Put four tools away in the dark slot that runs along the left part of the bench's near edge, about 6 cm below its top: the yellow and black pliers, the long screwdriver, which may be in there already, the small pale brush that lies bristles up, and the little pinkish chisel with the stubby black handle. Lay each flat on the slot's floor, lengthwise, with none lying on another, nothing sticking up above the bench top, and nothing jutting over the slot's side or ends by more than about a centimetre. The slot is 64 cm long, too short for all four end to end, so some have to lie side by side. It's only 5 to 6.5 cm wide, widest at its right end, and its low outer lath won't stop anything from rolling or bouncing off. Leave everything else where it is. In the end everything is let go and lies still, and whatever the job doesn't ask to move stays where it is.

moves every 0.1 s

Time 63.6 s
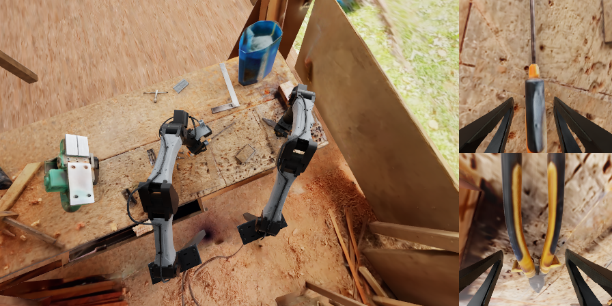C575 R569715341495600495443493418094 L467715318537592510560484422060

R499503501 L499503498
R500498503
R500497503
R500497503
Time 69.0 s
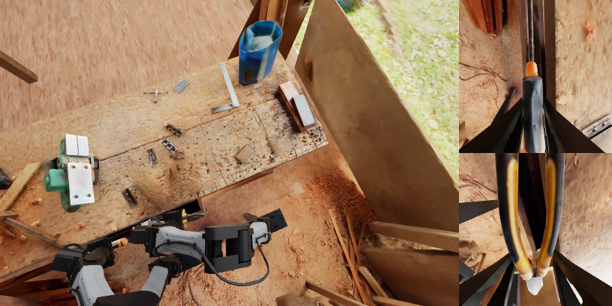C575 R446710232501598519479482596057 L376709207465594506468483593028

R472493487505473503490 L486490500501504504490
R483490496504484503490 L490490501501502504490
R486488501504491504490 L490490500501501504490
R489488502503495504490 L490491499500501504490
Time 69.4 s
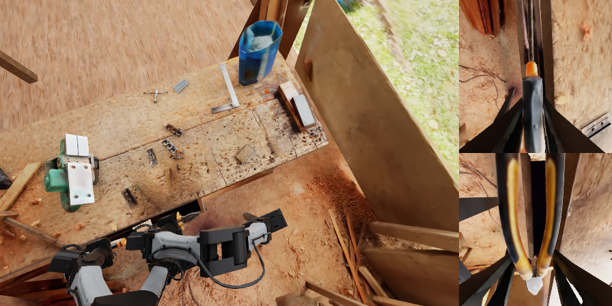C575 R443711230499598520464481591057 L375709207465593507470482594028

R490488502503497505490 L490491499500500504490
R490489502502498505490 L492492499500500503490
R491489502502498505490 L495495499
R493489501502498504490 L497497499
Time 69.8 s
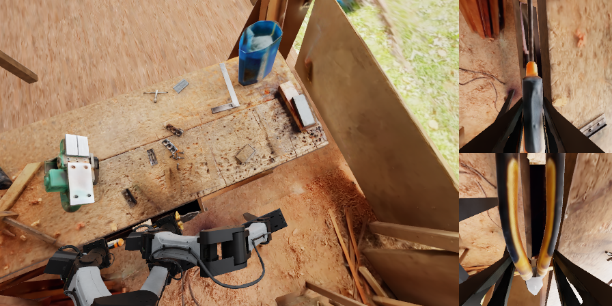C575 R442710230497598521462480590057 L373707207463593507471481594028

R494490501501499503490 L499498500
R495491500501500503490
R497493500
R500495500
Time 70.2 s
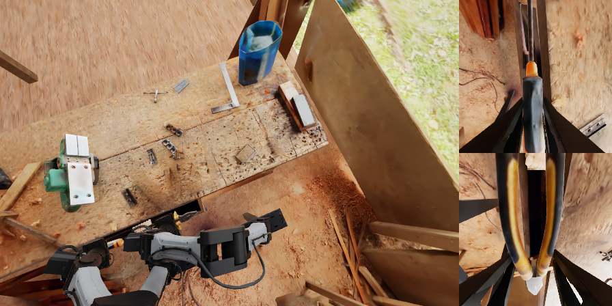C575 R441709230496597522462478590057 L373707207463593508471481594028

R500495500
R500495500
R500496500
R500497500
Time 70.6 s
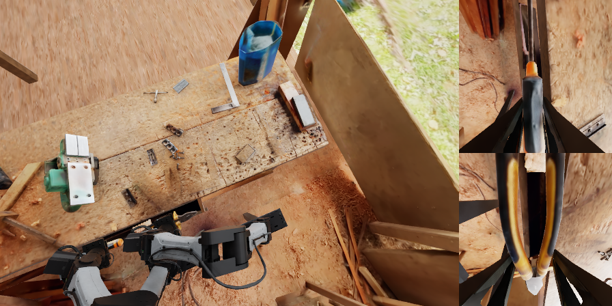C575 R441708230494597522462478590057 L373707207463592508471481594028

hold
hold
hold
R501512500 L498508502
R500523501 L497517505
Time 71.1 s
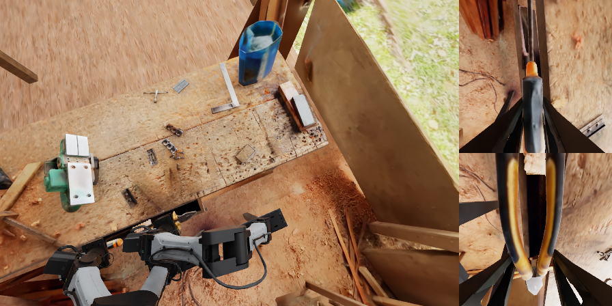C575 R439708230492597522463477590057 L371707208460591508471479594028

R502536503 L497529507
R510549505500500495490 L505541507499500496490
R514556508500500492490 L512546506499499493490
R516559509500500490490 L515546504498499493490
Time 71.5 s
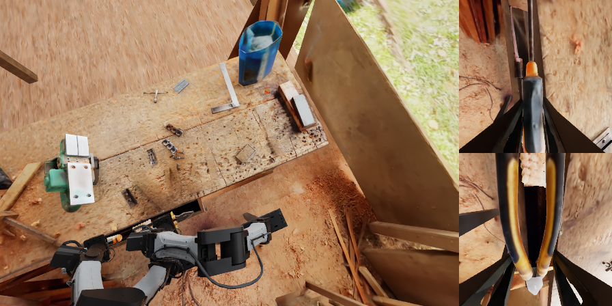C575 R436715230486597522464475590057 L367714211457590509473478594028

R516552510500500490490 L515541503498499494490
R514544511500500491490 L516539501498499494490
R511537511500500492490 L515534500498499494490
R511535510500499492490 L515530499498499494490
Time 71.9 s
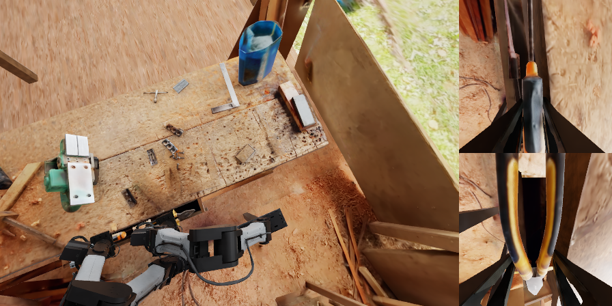C575 R435723232488597522464475590057 L366722212458590509472478594028

R511532510500499492490 L515526499499499494490
R509528511500499493490 L515525499499499494490
R507525511500500493490 L516525499499499494490
R505523511499500494490 L516524499499499494490
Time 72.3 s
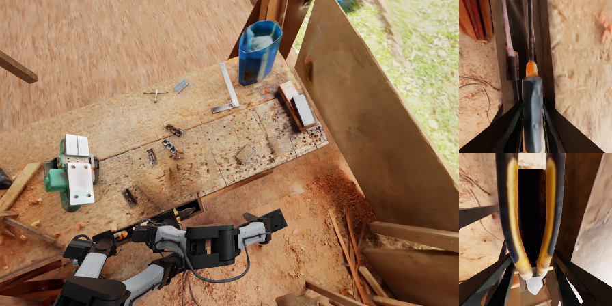C575 R435725234489597522463475589057 L366726212458590508472478593028

R505522509499500494490 L516521499499500494490
R507522508499500494490 L516517500499500495490
R508522506499500494490 L516515500499500495490
R508522505499500494490 L516514500499500495490
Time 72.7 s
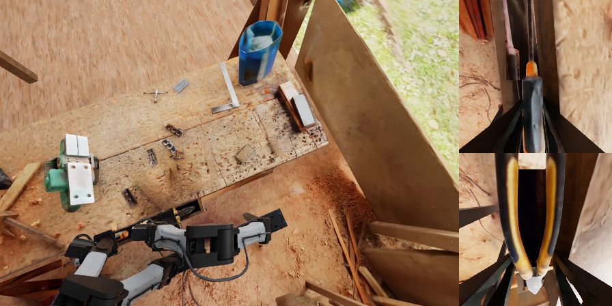C575 R435725235489597522462475589057 L366727212458591508471479593028

R508522505499501494490 L516514500499500495490
R509522505499501494490 L515514500500500495490
R509520504500500494490 L513511499500500496490
R509515503500500495490 L507506499
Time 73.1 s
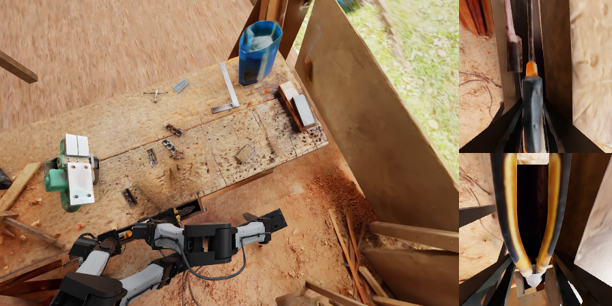C575 R435727235490597521462476590056 L369730212462592507470481594028

R509513503500500496490 L503503500
R509513503500500496490
R509513503500500495490 L502501501
R509513503500500496490
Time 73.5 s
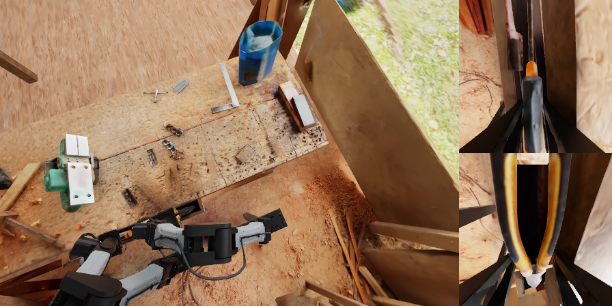C575 R435727235490597521462476590056 L370730212462592507470480593028

R508513503500500496490
R509513503500500496490
R508506501500500496490 L500500500500500500514
R508498500500500496490 L500501500500500500514
R510494500501501495490 L501493498500500500512
R511491499501501494490 L500486499
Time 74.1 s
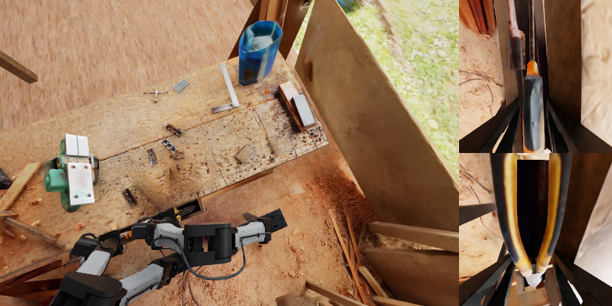C575 R436727235494597521461478590056 L371731212463593506470482594041

R511492499502502494490 L499476497
R507493499503502496490 L494467496501500503500
R501495500503502499490 L491452494501501504500
R498498499502502501490 L487441490500502505500
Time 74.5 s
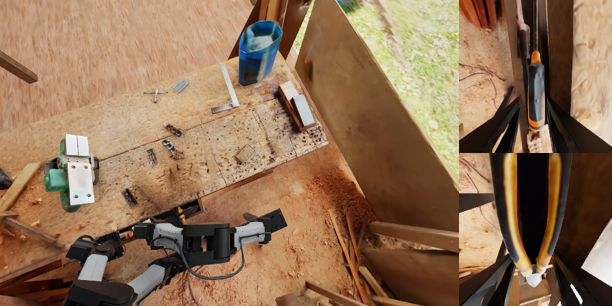C575 R440728236501597523460479589056 L375723210469595507469483594041

R498501498 L479432481499514506500
R498503498 L473430474497525505500
R496502500 L471437469494537503500
R494501501501501503490 L471442469493545503500
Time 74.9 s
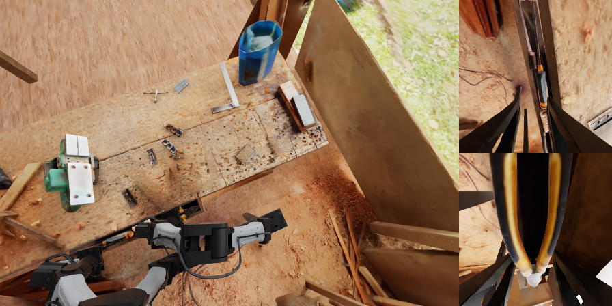C575 R441730236503597523460480589056 L370704200473596509486487598041

R492499502501501503490 L471447469492550504500
R491500504501501503490 L473453469490552504500
R490500504501501503490 L476458471490549504500
R492500503 L478461472491545505500
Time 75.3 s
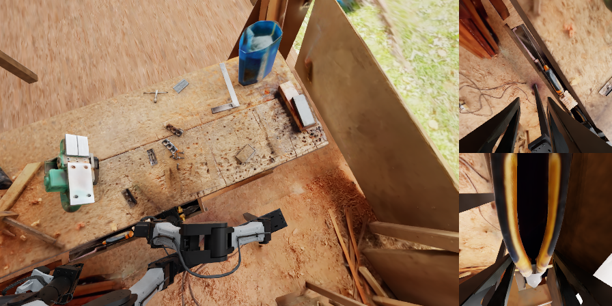C575 R440730237502597523461479590056 L364689190481597512529494595041

R495500501 L482470478493535505500
R496500501 L486479484495527505500
R496500501 L492487491497517504500
R496500501 L495492494499510503500
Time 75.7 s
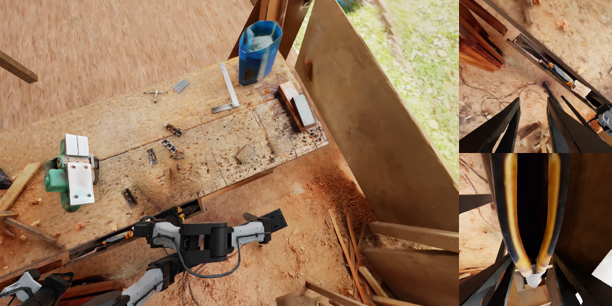C575 R439730237501597524461479590056 L360684185481597512552499586041

R498501500 L497493496500506502500
L497494496500504502500
L496494496
L496494496
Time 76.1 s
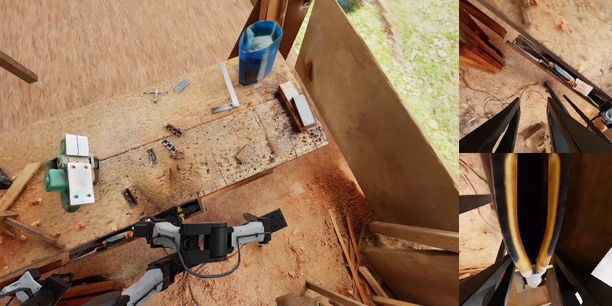C575 R439730237501597524461478590056 L360684185480597513555500584041

L497495497
L499497498
hold
hold
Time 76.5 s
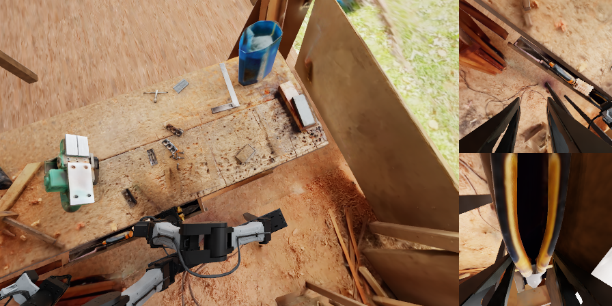C575 R439730237501597524461478590056 L360683184480597513556500583041

hold
hold
R499500499501500500514
R500500497501500500513
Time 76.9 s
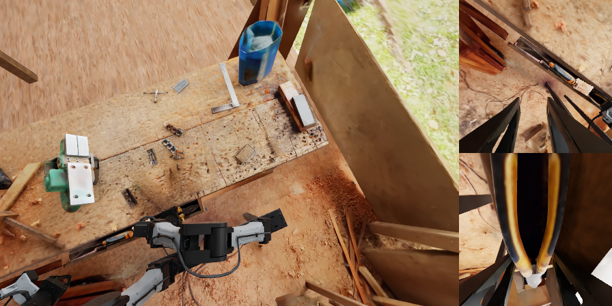C575 R439731236501597523461479590062 L360683184480597513556500583041

R500500497501500500512
R499498503
R498491502
R496484501
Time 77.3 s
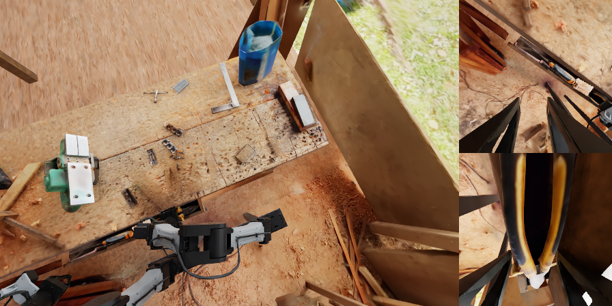C575 R439731235501597523461479590068 L360683184480597513556500583041

R495476499
R496471498
R501458495
R505445492501500503500
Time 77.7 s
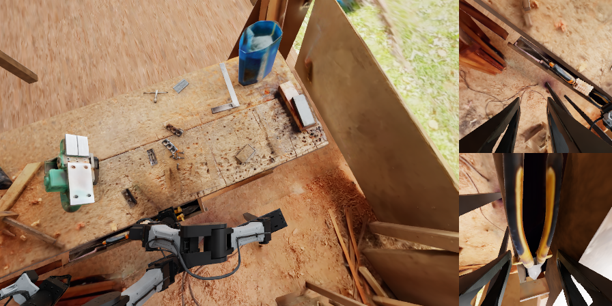C575 R439725236504597524461479590069 L360683184480597513556500583041

R513429492498503507500
R519420493494506512500
R534421497489510516500
R550430499485513516500
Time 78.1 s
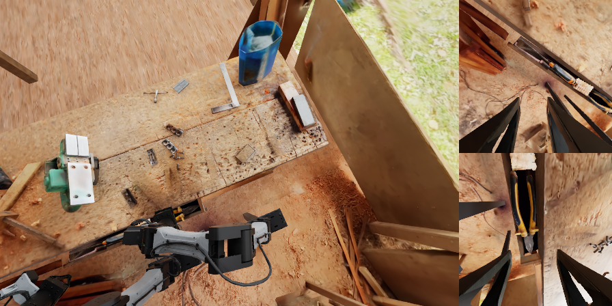C575 R443700236490597522469476592069 L360683184480597513556500583041

R557443502483514514500
R554451500483514513500
R543467494485510509500
R533480491487506506500
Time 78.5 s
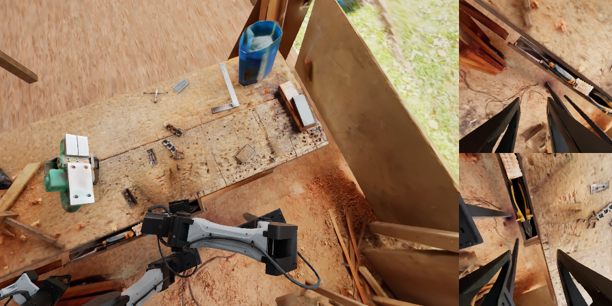C575 R456683241476596514487483598069 L360683184480597513556500583041

R523495488490503501500
R519503488492501498500
R516505488493500497500
R516505489494500497500
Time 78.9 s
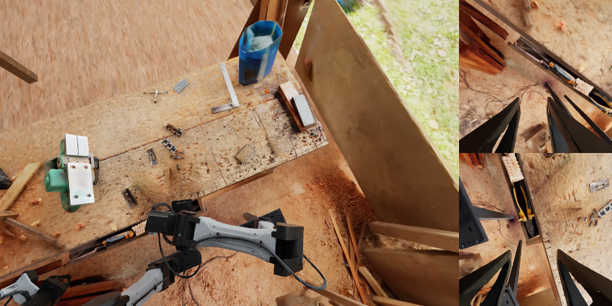C575 R457681240474596511488486598069 L360683184480597513556500583041

R516504490495500497500
R515504490495500497500
R510502492496500499500
R506500494
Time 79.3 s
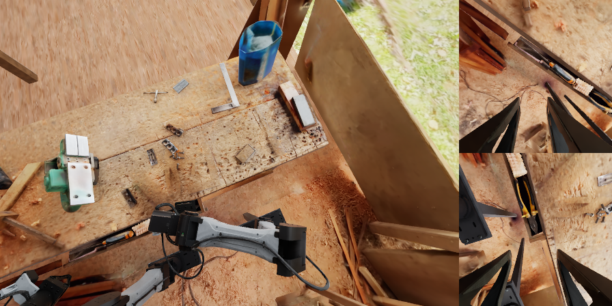C575 R460682239476597507489490599069 L360683184480597513556500583041

R504500496
R502501498
hold
hold
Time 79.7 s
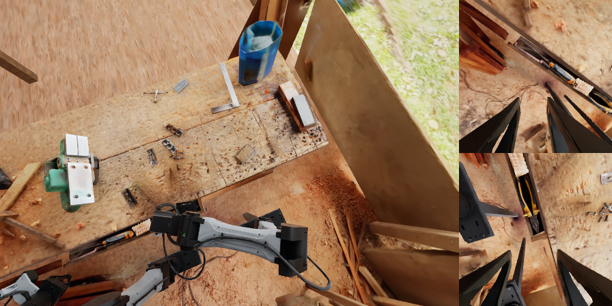C575 R461682238476597506489491599069 L360683184480597513556500583041

hold
hold
hold
hold
